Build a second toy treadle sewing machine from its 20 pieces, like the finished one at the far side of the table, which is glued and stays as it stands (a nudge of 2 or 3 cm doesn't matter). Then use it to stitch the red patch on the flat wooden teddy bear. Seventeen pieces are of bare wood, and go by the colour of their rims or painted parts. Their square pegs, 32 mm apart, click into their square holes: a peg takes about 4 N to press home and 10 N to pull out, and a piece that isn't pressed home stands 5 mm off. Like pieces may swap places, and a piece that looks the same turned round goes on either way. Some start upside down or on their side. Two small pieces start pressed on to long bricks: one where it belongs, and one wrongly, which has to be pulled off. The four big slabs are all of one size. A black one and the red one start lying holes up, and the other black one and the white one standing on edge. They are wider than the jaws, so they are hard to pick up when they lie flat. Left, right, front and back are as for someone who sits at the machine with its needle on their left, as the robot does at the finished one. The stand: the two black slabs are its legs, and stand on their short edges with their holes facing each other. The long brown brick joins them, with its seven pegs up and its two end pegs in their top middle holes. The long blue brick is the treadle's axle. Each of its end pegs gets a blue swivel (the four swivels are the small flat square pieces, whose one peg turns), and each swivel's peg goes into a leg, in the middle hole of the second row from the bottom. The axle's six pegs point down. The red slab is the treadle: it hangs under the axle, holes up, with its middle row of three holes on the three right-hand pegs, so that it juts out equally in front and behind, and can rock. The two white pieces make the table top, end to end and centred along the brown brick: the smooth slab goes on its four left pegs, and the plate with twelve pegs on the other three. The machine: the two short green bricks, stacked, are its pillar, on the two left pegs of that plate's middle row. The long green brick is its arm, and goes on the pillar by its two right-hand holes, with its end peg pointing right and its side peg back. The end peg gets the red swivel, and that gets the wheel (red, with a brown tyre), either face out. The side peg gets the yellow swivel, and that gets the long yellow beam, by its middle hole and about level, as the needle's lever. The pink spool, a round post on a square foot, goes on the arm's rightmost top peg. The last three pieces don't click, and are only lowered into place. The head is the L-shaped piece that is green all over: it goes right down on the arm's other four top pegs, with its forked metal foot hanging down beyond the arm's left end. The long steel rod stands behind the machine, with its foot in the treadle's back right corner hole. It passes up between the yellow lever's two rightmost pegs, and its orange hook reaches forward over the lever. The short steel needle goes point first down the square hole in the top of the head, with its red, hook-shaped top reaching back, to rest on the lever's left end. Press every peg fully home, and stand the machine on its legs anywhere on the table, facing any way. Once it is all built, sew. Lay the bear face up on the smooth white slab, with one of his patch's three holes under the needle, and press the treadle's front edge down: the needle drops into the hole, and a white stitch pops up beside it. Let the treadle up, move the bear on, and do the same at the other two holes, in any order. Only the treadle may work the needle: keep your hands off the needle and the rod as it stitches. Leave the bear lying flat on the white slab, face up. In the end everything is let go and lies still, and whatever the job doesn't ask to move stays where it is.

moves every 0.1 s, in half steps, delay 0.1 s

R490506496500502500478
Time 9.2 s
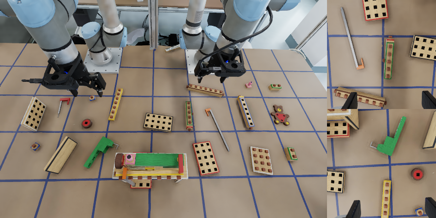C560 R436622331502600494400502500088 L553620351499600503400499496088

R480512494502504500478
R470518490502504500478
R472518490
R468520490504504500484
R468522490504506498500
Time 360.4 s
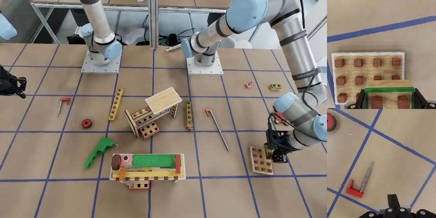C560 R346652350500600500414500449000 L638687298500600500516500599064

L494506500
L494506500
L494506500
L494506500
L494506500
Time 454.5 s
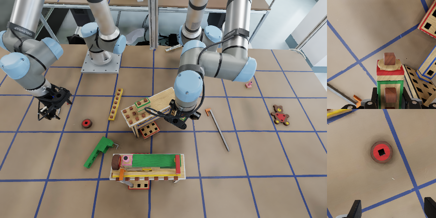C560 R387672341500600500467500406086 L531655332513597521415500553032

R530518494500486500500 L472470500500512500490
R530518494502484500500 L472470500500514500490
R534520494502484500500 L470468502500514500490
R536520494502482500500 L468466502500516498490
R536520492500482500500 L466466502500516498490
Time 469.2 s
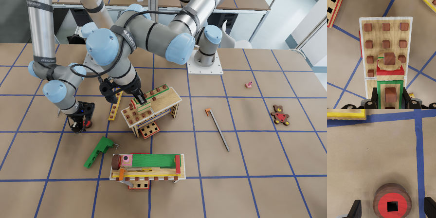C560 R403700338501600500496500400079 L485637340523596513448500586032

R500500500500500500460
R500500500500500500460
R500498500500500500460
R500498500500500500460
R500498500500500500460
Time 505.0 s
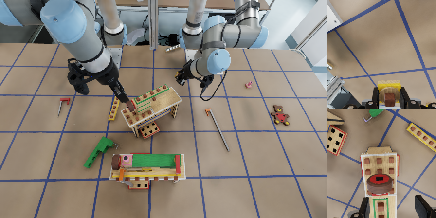C560 R468621334518598511449500586066 L527652390468580551456535417031

R538504508 L502482480514492502490
R536510508 L502482480514492500490
R534516508502500496500 L502482478514492500490
R536522508 L502480474516492500490
R538528510 L502480470518490500490
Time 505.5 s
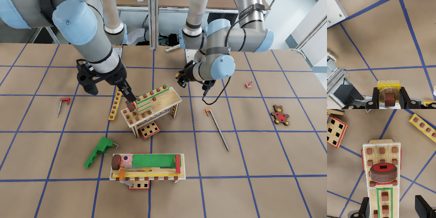C560 R475622335520597512449500586066 L528649386465575556460542419031

R538530510502500496500 L502478470518490500490
R538532510 L502478468518490500490
R532526508 L502482474514492500490
R522520506 L502482470516490500490
R514514504 L502480468518490500490
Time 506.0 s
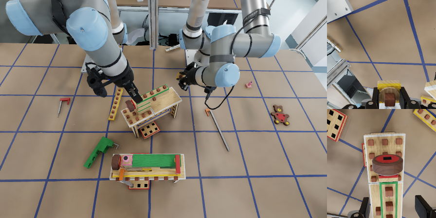C560 R480626337521597513449500586066 L528646382463570561463549421031

R508508502 L502478462522488500490
R504506500 L502476460524488500490
R502504500 L502478462522488500490
L502478460522488498490
L502478460524488498490
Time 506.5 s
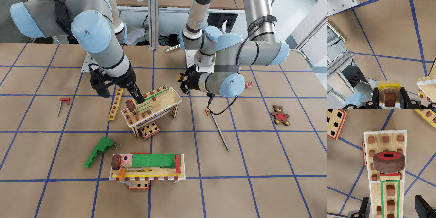C560 R481627337522597513449500586066 L528643377459563566467557425031

L504478458524486498490
L504476456526486498490
L504478460522488498490
L502478460522488498490
L502478460522488498490
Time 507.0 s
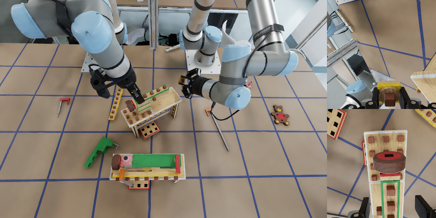C560 R481627337522597513449500586066 L529639371455555571473567431031

L502478458524486498490
L502476456526486498490
L502478460524488498490
L502478460524488498490
L502478458524488498490
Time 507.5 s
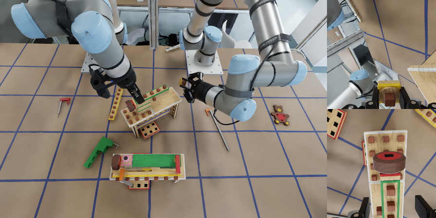C560 R481627337522597513449500586066 L529636365451546574478575438031

L502478458524488498490
L502478456524486498490
L502480460522488498490
L500482460522488498490
L496482458524488496490
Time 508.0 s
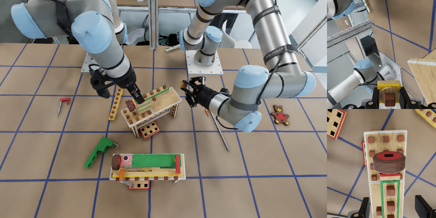C560 R481627337522597513449500586066 L529633359446538576483583446031

L494482456524488496490
L492482454526488496490
L494484460522488496490
L490488460524488496490
L486490458524488496490
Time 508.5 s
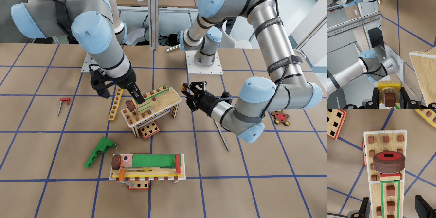C560 R481627337522597513449500586066 L528630353443530576487588455031

L482492456524488496490
L480492456526488496490
L482494462522490498490
L478496464524488496490
L474500466524488496490
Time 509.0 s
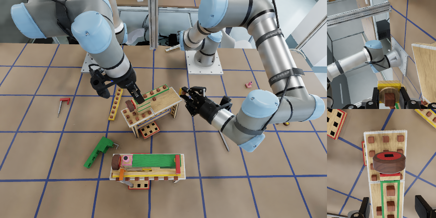C560 R481627337522597513449500586066 L526629346438521576491594467031

L470502464524488496490
L466504464526488496490
L470504468522490496490
L468506470524490496490
L466508472524490496490
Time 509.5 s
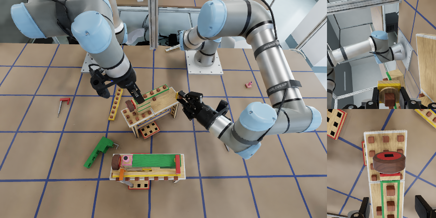C560 R481627337522597513449500586066 L522629341434513574495597478031

L462510474526490496490
L460512474526490494490
L464512478522490496490
L464512478518492496490
L462514480516494496490
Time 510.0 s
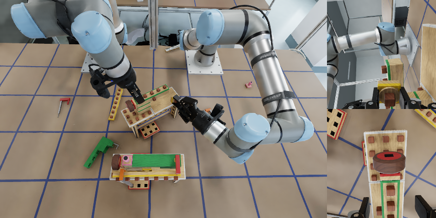C560 R481627337522597513449500586066 L517631338431506572498599489031

L460514480514494498490
L458516480512496498490
L460516480512496498490
L462514480510496498490
L466512484510496498490
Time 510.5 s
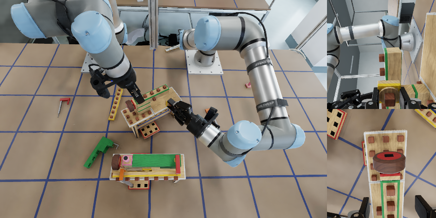C560 R481627337522597513449500586066 L511633335429502570499600497031

L468510490506498498490
L470510498
L472508502
L474508506
L474508506
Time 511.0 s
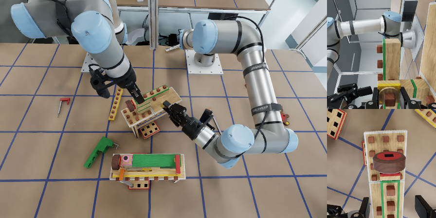C560 R481627337522597513449500586066 L507634334428501569500600499031

L476508506
L478506506
L480504506
L482504506
L484502506
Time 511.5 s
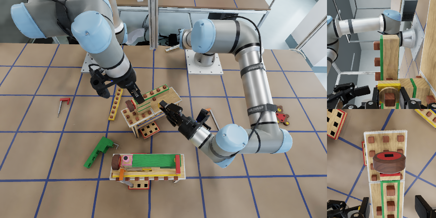C560 R481627337522597513449500586066 L503635335428500569500600500031

L486502506
L488500504
L488498504
L490498504
L490498504
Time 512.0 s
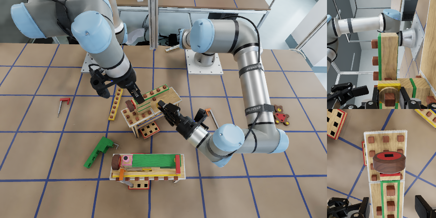C560 R481627337522597513449500586066 L502636335428500569500600500031

L490498504
L490498504
L490498504
L490498504
L490500504
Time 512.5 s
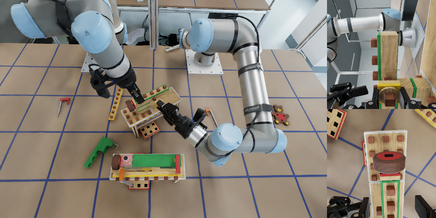C560 R481627337522597513449500586066 L500636336428500569500600500031

L490500504
L490500504
L492498502
L494498502
L494496502
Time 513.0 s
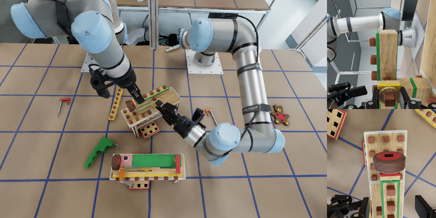C560 R481627337522597513449500586066 L499637336428500569500600500031

L496496502
L496496502
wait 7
R502510502
R506520504
R508528504
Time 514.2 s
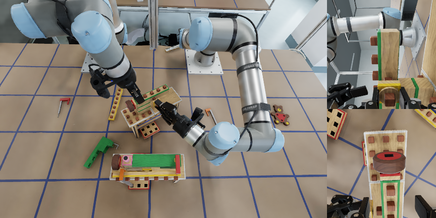C560 R481628337522597513449500586066 L499636337428501570500600499031

R508528506
R508530506
R508530504
R508530504
R506528504
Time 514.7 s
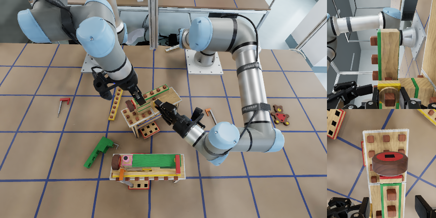C560 R482631338522597513449500586066 L499636337428501570500600499031

R506526504
R506524504
R506522504
R506522504
R506520504
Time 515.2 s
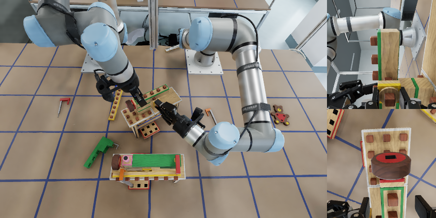C560 R483635338522597513449500586066 L499636337428501570500600499031

R504518502
R504516502
R504514502
R504514502
R504512502
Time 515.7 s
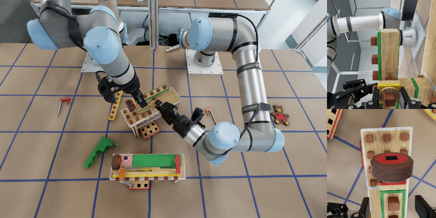C560 R484637338522597513449500586066 L499636337428501570500600499031

R504512502
R504512502
R504512502
R504512502
R504510502
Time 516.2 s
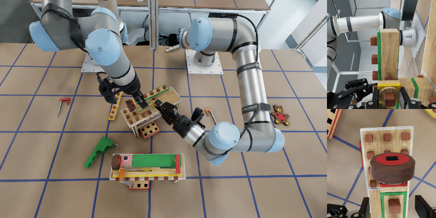C560 R484638339522597513449500586066 L499636337428501570500600499031

R504510502
R504510502
R504512502
R502512502
R502510502
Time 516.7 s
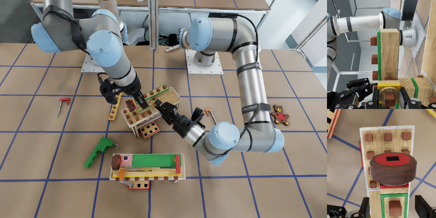C560 R484639339522597513449500586066 L499636337428501570500600499031

R502508502
R502506502
R502504502502498498460
R502504502502498498460
R502502502502498498460
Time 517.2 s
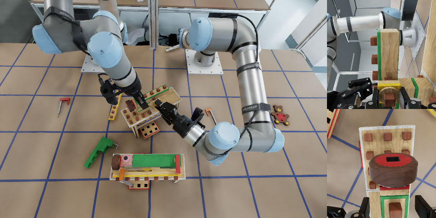C560 R484640339522597513449500586066 L499636337428501570500600499031

hold
R498500500500500500460
R498500498500500500460
R498498498500502502468
R498498498500502502468
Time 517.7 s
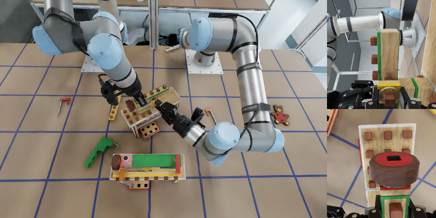C560 R485641339523596514448500585032 L499636337428501570500600499031

R498498498500502502468
hold
hold
hold
hold
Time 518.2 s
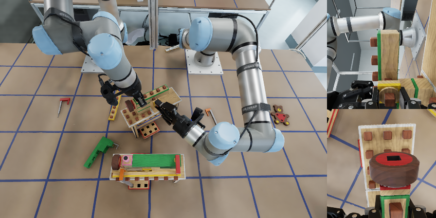C560 R484641339522597514449499586032 L499636337428501570500600499031

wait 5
L498500502
L496500502
L496500502
L496500502
L496500502
L496500504
L496500506
L496498506
L496498506
L496498506
